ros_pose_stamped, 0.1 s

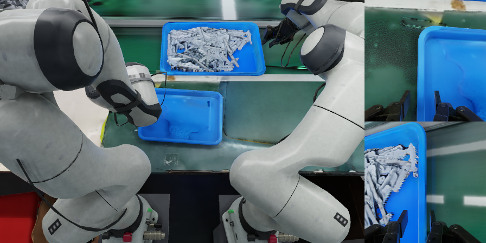R 750 -356 56, 21 38 -90, 0 -92 -39, 38. L 390 192 46, 32 -20 -93, -8 -98 19, 40. Camera -119 16 923, 47 1 -88, 1 -100 -1
right_pose: {position: {x: 0.7504, y: -0.3557, z: 0.0557}, orientation: {x: -0.975, y: 0.020, z: -0.102, w: 0.197}}
right_gripper: {position: 0.0376}
left_pose: {position: {x: 0.3896, y: 0.1919, z: 0.0459}, orientation: {x: 0.981, y: -0.023, z: 0.165, w: 0.100}}
left_gripper: {position: 0.0398}

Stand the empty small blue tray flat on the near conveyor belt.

right_pose: {position: {x: 0.7506, y: -0.3559, z: 0.0558}, orientation: {x: -0.975, y: 0.020, z: -0.102, w: 0.197}}
right_gripper: {position: 0.0377}
left_pose: {position: {x: 0.3953, y: 0.1929, z: 0.0355}, orientation: {x: 0.983, y: -0.022, z: 0.159, w: 0.094}}
left_gripper: {position: 0.0405}
